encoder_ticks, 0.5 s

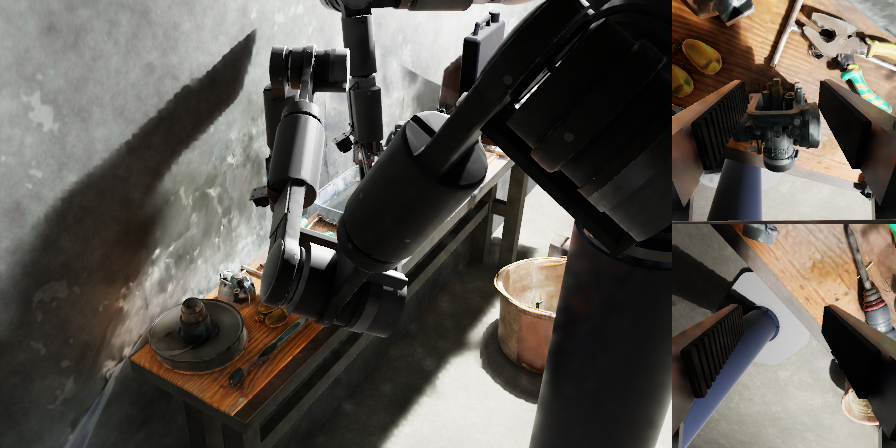R joints -25 93 24 -58 71 96 10, 419 -16 126, -22 16 -96, 68 -68 -27, 56. L joints -122 -94 146 -89 -24 101 -87, 500 106 74, 9 -12 -99, 44 -88 15, 52. Camera -120 886 774, 47 -69 -55, -83 -56 0
1760,3104,2319,1384,2855,3139,2162,56,663,974,3704,1034,1777,3197,1053,52

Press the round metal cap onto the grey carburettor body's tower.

1760,3104,2319,1384,2855,3139,2162,58,650,973,3698,1009,1767,3229,1039,54
